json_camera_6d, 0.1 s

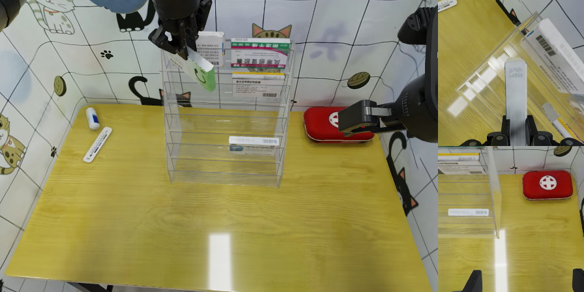R 234 -23 432, 2 15 99, 100 2 -3, 88. L -63 -192 578, 4 35 93, 68 -69 23, 18. Camera 747, -2 -62 -79
{"right": {"position": [0.234, -0.023, 0.432], "rotation": [0.027, -0.989, 0.148, 0.999, 0.024, -0.025], "gripper": 0.088}, "left": {"position": [-0.063, -0.192, 0.578], "rotation": [-0.729, -0.630, 0.270, 0.684, -0.692, 0.231], "gripper": 0.018}}

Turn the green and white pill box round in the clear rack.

{"right": {"position": [0.234, -0.023, 0.432], "rotation": [0.027, -0.989, 0.148, 0.999, 0.024, -0.025], "gripper": 0.088}, "left": {"position": [-0.060, -0.204, 0.610], "rotation": [-0.972, -0.201, 0.121, 0.230, -0.915, 0.330], "gripper": 0.017}}
